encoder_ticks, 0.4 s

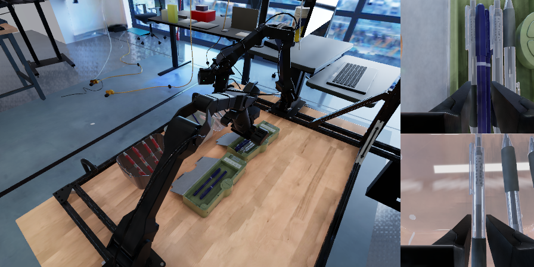R joints -39 106 70 -51 4 -128, 230 -205 57, 9 -1 -100, 3 100 0, 11. L joints 4 139 118 -44 4 9, 21 -110 63, -5 -42 -90, -99 12 0, 15. Camera -258 517 629, 49 -59 -64, -77 -63 0
1604,3257,2849,1469,2098,589,11,2098,3624,3388,1548,2099,2154,15

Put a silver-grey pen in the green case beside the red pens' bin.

1602,3249,2870,1441,2096,586,0,2107,3566,3397,1474,2094,2188,15
